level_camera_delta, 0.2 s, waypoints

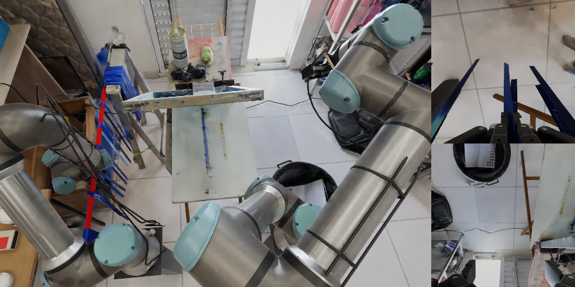R 294 557 531, -4 88 47, -100 0 -8, 88. L -553 1158 440, 36 93 -1, 2 0 100, 10. Camera 989, -2 87 49, 100 3 0

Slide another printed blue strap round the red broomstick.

L500500500500500500495
